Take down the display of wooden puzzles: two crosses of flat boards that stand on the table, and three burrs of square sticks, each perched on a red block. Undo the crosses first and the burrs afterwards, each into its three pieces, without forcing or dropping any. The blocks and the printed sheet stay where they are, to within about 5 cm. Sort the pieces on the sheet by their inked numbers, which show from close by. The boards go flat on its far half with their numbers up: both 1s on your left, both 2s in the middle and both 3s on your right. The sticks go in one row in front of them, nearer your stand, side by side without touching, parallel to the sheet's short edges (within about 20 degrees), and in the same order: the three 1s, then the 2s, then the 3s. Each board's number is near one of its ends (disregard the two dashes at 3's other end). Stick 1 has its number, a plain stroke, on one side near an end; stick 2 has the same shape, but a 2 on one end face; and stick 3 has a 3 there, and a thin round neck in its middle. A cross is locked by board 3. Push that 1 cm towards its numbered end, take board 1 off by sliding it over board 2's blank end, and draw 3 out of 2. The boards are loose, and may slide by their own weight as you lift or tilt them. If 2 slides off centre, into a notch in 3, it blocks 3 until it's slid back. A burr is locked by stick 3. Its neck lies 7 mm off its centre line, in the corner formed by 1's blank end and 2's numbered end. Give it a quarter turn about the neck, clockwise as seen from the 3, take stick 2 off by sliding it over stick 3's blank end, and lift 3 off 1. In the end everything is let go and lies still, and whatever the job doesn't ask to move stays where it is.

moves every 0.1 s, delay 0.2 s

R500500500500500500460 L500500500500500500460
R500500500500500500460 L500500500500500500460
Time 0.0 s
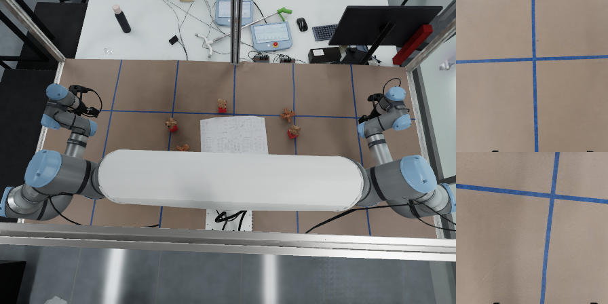C572 R703863402507599490600494506089 L312845412497599510600504492088

R500500500500500500460 L500500500500500500460
hold
R500500500500500500466 L500500500500500500469
R500500500500500500480 L500500500500500500484
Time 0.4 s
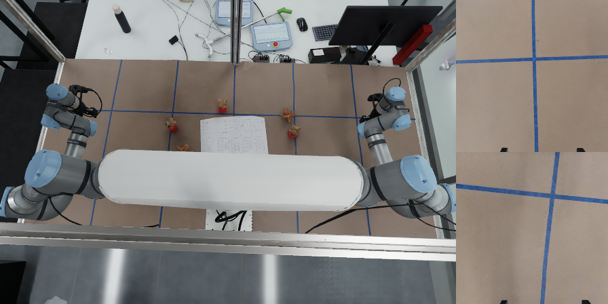C572 R703863402507599490600494506069 L312845412497599510600504492064

R500500500500500500493 L500500500500500500493
R500500500500500500493 L500500500500500500493
hold
hold
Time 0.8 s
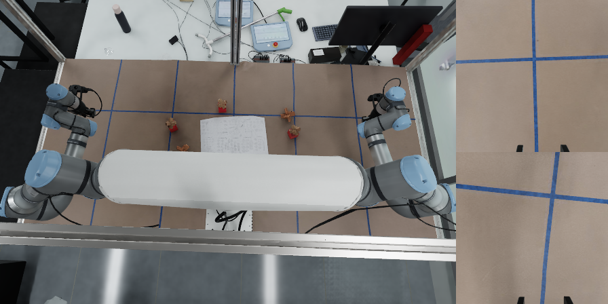C572 R703863402507599490600494506043 L312845412497599510600504492041

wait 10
R499501501
R497502504499503500500
R494505508499506500500
R489508514498511501500
R484511519497515501500
R478514525496520501500
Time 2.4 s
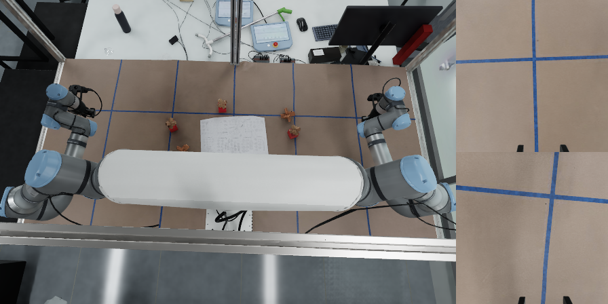C572 R703863403507599490600494504042 L312845412497599510600504492041

R472517530495524501500
R466519535494529500500
R460521539493533500500
R454522543492536499500
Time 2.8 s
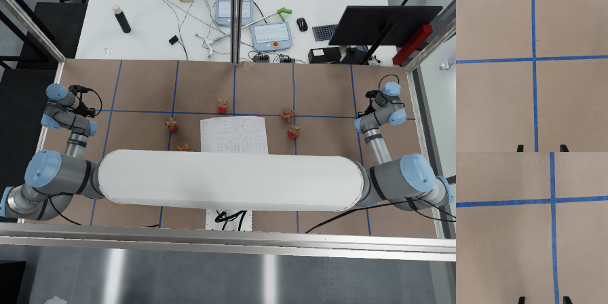C572 R698866409504599486599495489042 L312845412497599510600504492041

R447522545491539498500
R440522547490541497500
R434521547489543496500
R428520547488545495500
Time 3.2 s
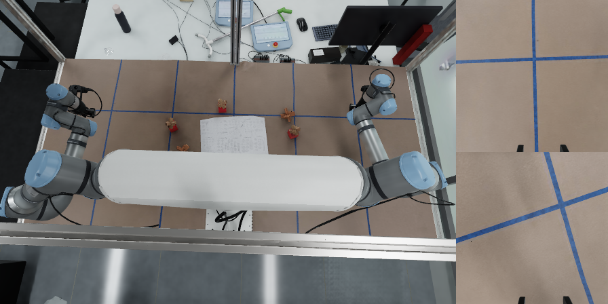C572 R688871419499598480592493461042 L312845412497599510600504492041

R422518546487546494500
R417517544486547492500
R412515542485547491500
R408512539484547489500
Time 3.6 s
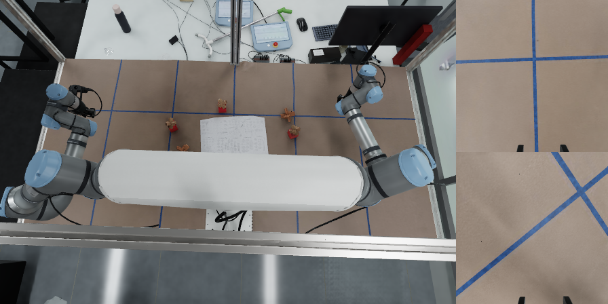C572 R672876431493596471572485432042 L312845412497599510600504492041

R405510536484546488500
R404507532483545487500
R403505528483544487500
R404503524483542486500
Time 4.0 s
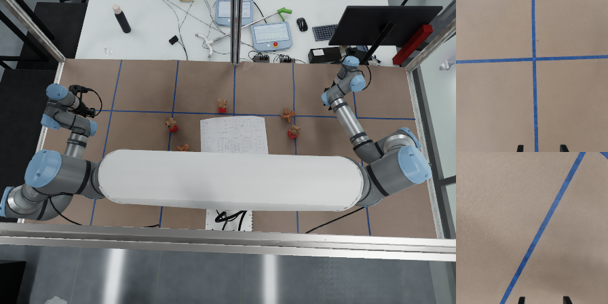C572 R652880442488592463539470413042 L312845412497599510600504492041

R406500520484540486500
R409499517484538486500
R414497513485535486500
R420496510486532486500
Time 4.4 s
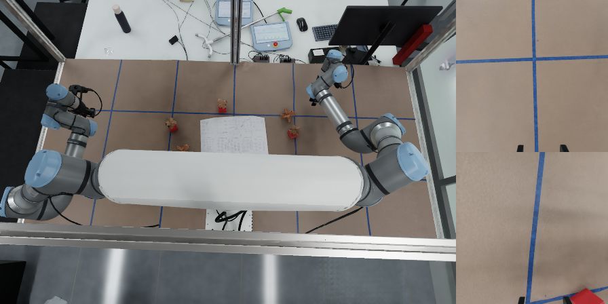C572 R632881448483588456507456410042 L312845412497599510600504492041

R427495507487529487500
R435495505489525488500
R445495503490521490500
R456496501492516492500
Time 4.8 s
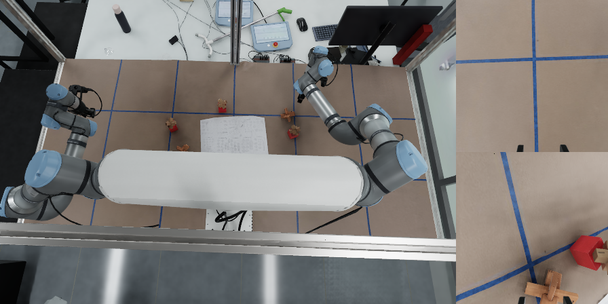C572 R610880452479584450474446420042 L312845412497599510600504492041

R468497501494511495500
R479498500497507497500
R487499500498504498500
R492499500
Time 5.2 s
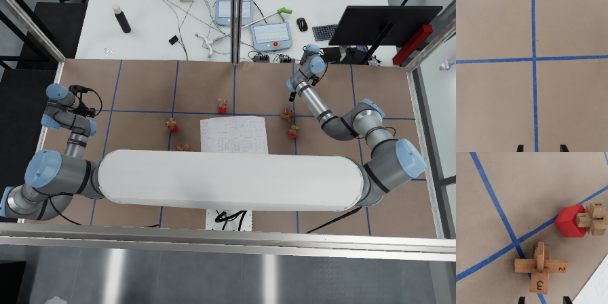C572 R600879453477582447459443429042 L312845412497599510600504492041

R495499500
R497500500
R498500500
hold
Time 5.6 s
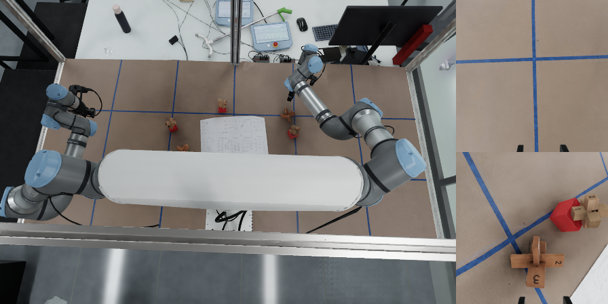C572 R598879454477581447456442431042 L312845412497599510600504492041

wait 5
R500505497499501500500
R500511495498502499500
R499516493497502499500
R499520492497503499500
R499522491497503499500
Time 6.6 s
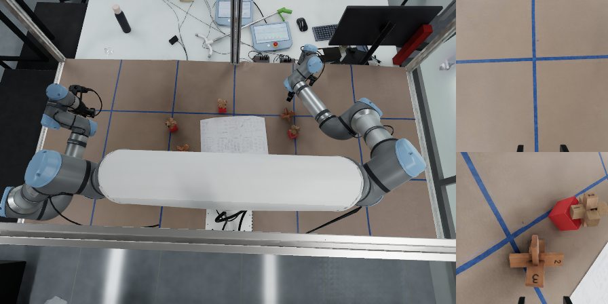C572 R597880453476581446455442432042 L312845412497599510600504492041

R498522491497503499500
R499523490496503498500
R499522490496503498500
R498521489497502498500
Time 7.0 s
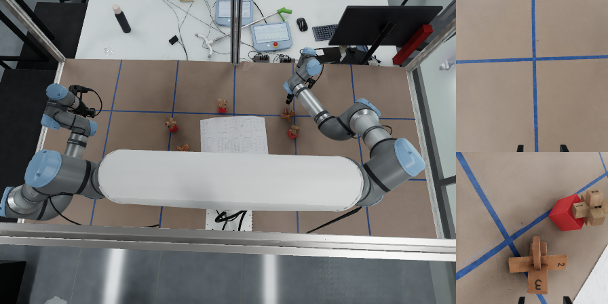C572 R596885451476580445453440435042 L312845412497599510600504492041

R497520489
R496520487
R497516490
R499514491
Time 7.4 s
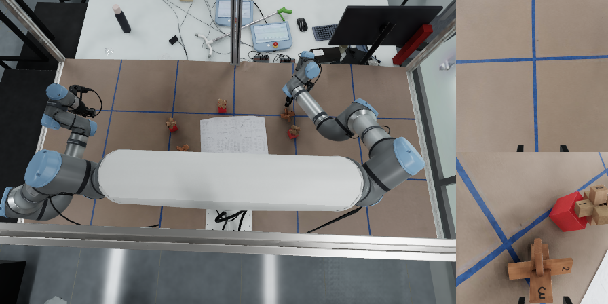C572 R596889449476578443451439437042 L312845412497599510600504492041

R498510493
R499508494
R500506496
R500504497
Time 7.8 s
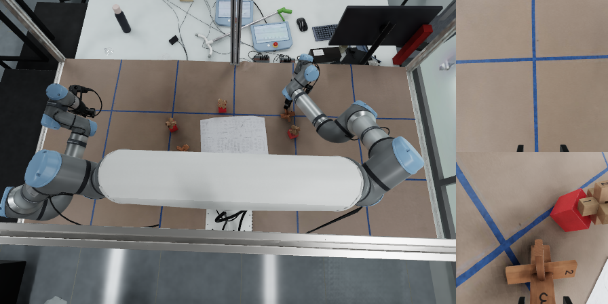C572 R595893447476578443451439437042 L312845412497599510600504492041

R501502498
R501501499500500500460
R501500499500500500460
R501501499500500500460
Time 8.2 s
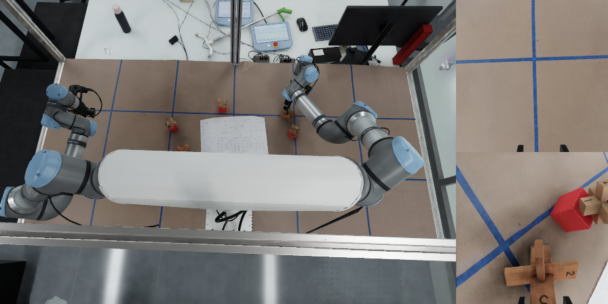C572 R594894446476578443451439437042 L312845412497599510600504492041

hold
R501501499500500500471
R501501500500500500474
R499501499500493500474
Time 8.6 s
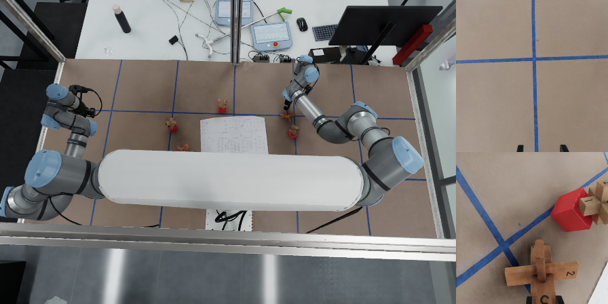C572 R594894446476578443451439437027 L312845412497599510600504492041

R497501498499486500474
R496501497499479499490
R494500496498474498490
R493500495498471497490
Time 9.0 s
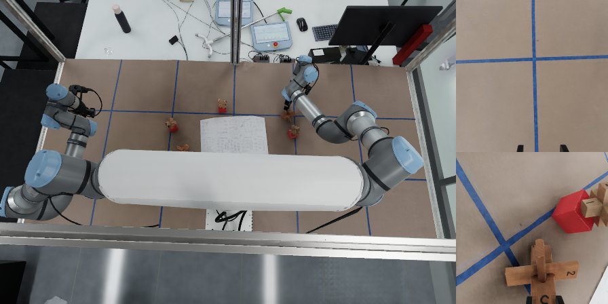C572 R594894445478578442454439435027 L312845412497599510600504492041

R492500495497470497490
R492500494497470496490
R492500494497470495490
R492500493498470495490
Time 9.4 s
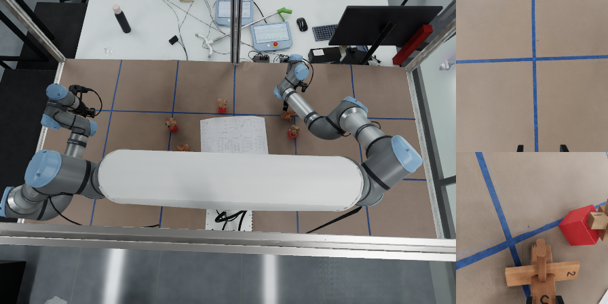C572 R593894445494578437469439427027 L312845412497599510600504492041

R492500493498469494490
R492500493498469493490
R492501493498469493490
R493500492499469492490
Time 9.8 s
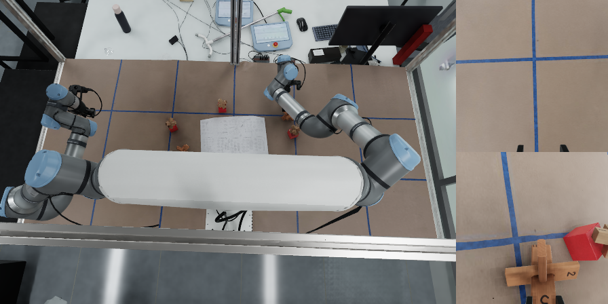C572 R591894443513576436485438423027 L312845412497599510600504492041

R493501492499469492490
R493500491500469492490
R493500491500470491490
R495500491501470491490
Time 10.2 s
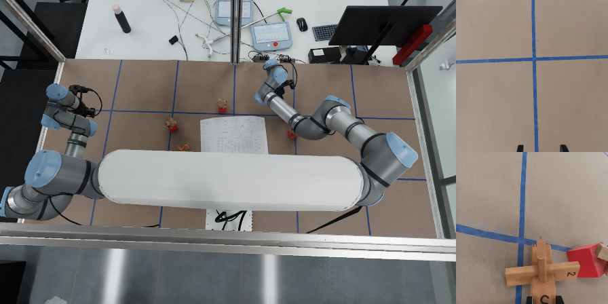C572 R590895441533574441501437422027 L312845412497599510600504492041

R496501490501470490490
R495501490503473487490
R494502490504475484490
R494502493505482484490
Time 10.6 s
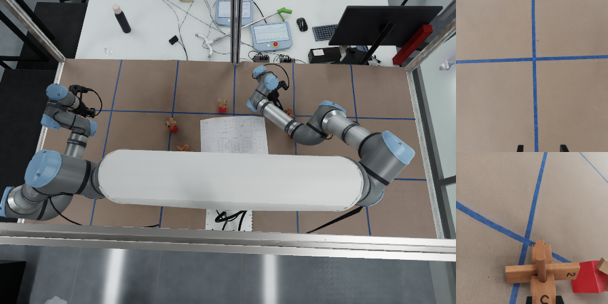C572 R588895439552571452516437424027 L312845412497599510600504492041

R494502495505489485490
R496495497504494490490
R495487499503497494490
R497473500501498497490
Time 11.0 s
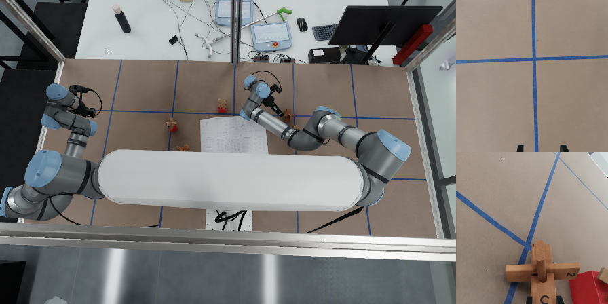C572 R587896436568564464520437425027 L312845412497599510600504492041

R497461501
R500466501
R502474502
R502483502
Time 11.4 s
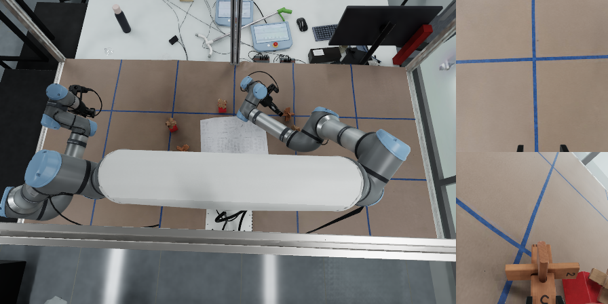C572 R586892436571562466519437425027 L312845412497599510600504492041

R502491502
R501495502
R501497502
R501499502
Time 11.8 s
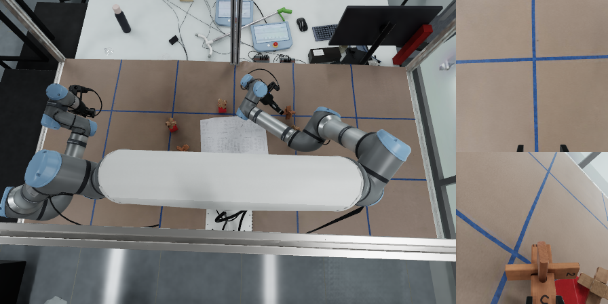C572 R586887436571562466519437425027 L312845412497599510600504492041

hold
hold
hold
hold
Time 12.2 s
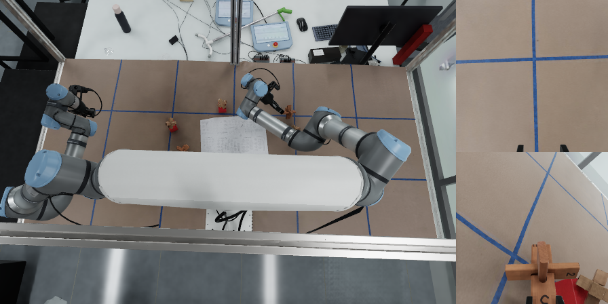C572 R587886436571562466519437425027 L312845412497599510600504492041

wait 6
R497496497500503500490
R490484491499509499490
R479466483497519499490
R465443476495531499490
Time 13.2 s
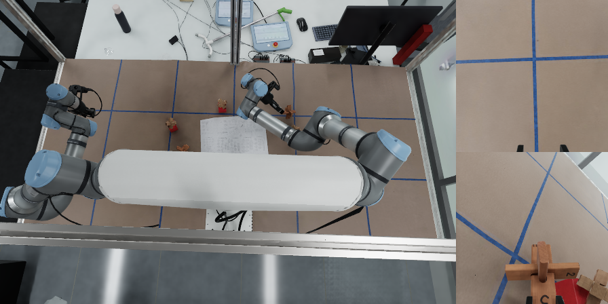C572 R586886436571562466519437425027 L312845412497599510600504492041

R448420470494543499490
R429400467494552499490
R440417474496543499490
R428407476497547498490
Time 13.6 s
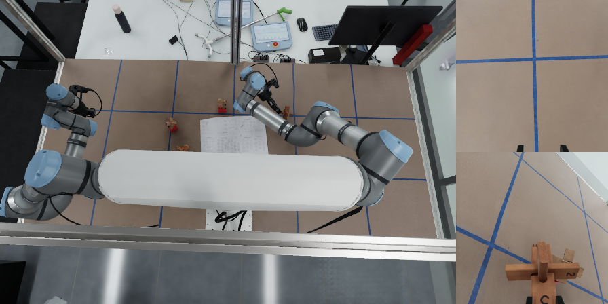C572 R578874431562560449502434425027 L312845412497599510600504492041

R419400480498550498490
R434420486498540498490
R426413490499542498490
R426415495499541497490
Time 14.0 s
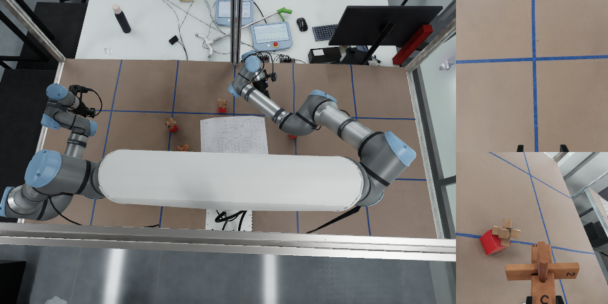C572 R561852425538557427472432432027 L312845412497599510600504492041

R429419499499540497490
R441433501500533498490
R460453502500523498490
R476472502500514499490
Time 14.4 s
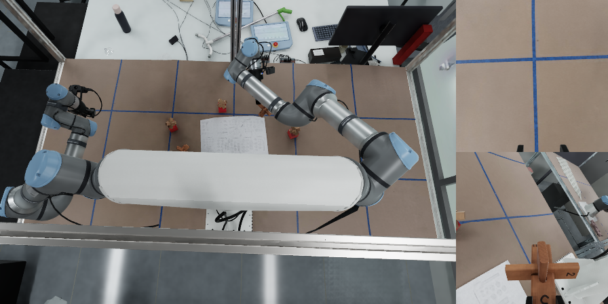C572 R543832424512556418450432446027 L312845412497599510600504492041

R488485502500507499490
R495492502500504500490
R498496501
R500498501
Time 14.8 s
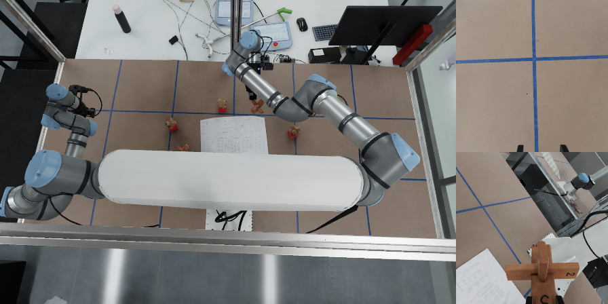C572 R536824425501556417442433455027 L312845412497599510600504492041

hold
hold
hold
hold
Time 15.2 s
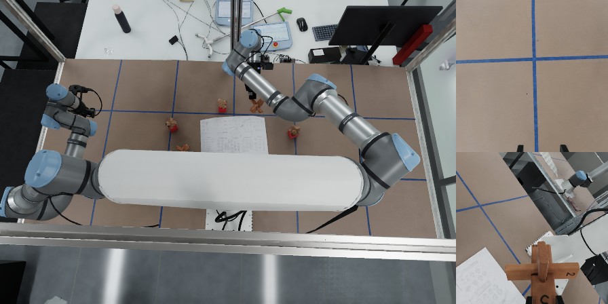C572 R535823425499556417441432455027 L312845412497599510600504492041

R502501500
L513499503500502502500
L548497510500506505500
L596494515502512510500
L646489514504518512500
L628490510504515510500
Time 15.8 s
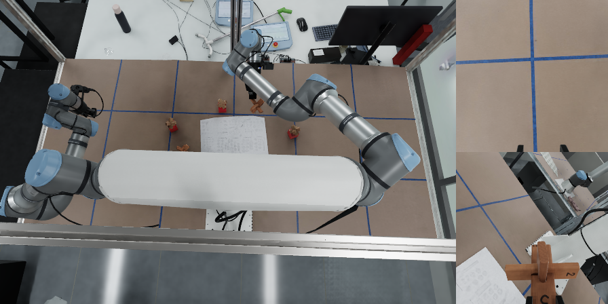C572 R535823425499556417441432455027 L316845413496599510599505490041

L647487499507517508500
L608489495505513505500
L614487487506513503500
L596487485506511501500
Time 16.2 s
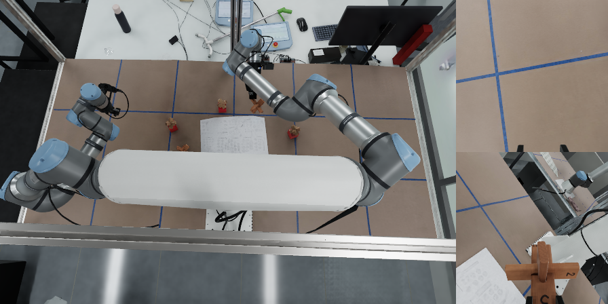C572 R536823425499556417441432455027 L347843414488598514596515477041

L572490487505508501500
L547493491503505500500
L526496494502503500500
L513497497
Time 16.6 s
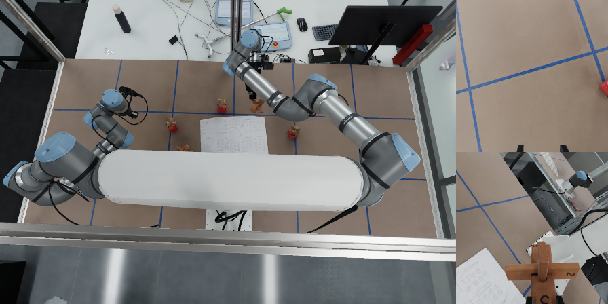C572 R536823425499556417441432455027 L370840411488597520594518469041

L506498499
L503499500
hold
hold
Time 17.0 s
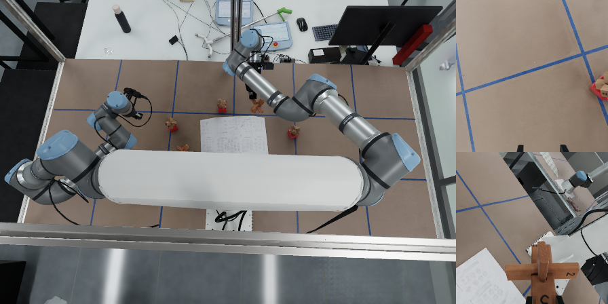C572 R536823425499556417441432455027 L375839409488597521593518468041

hold
L505501505501502500500
L522505516504507500500
L551510533509516500500
L587516550516525498500
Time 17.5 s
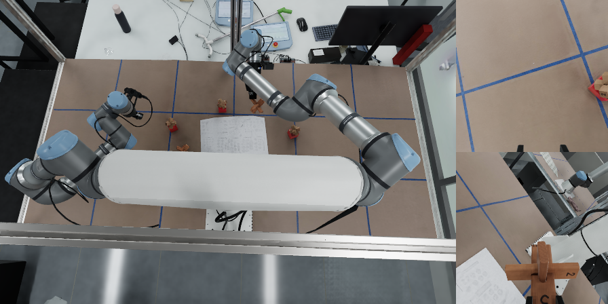C572 R536823425499556417441432455027 L376839410489597522593518467041

L629519562522533496500
L612516551519528496500
L645513548523531492500
L612509532517523493500
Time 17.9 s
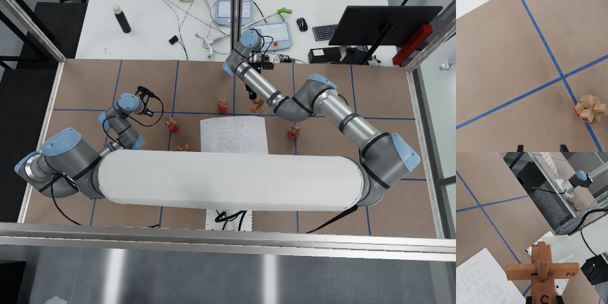C572 R536823425499556417441432455027 L390842418493595531587521456041

L648505527522526488500
L615502517517520490500
L654496509522523484500
L620495503517517487500
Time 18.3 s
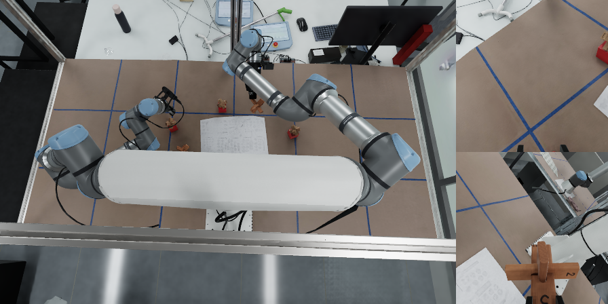C572 R536823425499556417441432455027 L421844427509588547576524440041

L655486490520520481500
L619487489515515485500
L647477475518516479500
L611481478513511483500
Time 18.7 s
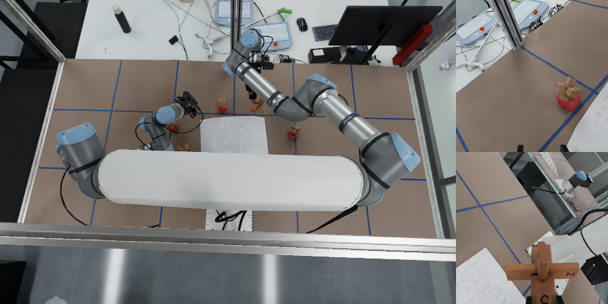C572 R536823425499556417441432455027 L459843428531576558567526431041

L631470464515512477500
L597476470511508482500
L609467459511508478500
L608463453511506476500
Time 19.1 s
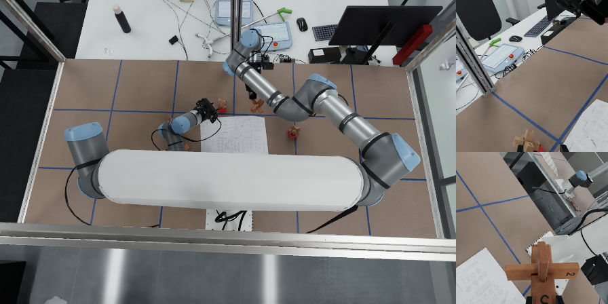C572 R536823425499556417441432455027 L489838421549562562563524426041

L602461451509505476500
L582467457507503480500
L554477469504502486500
L531487481502501492500
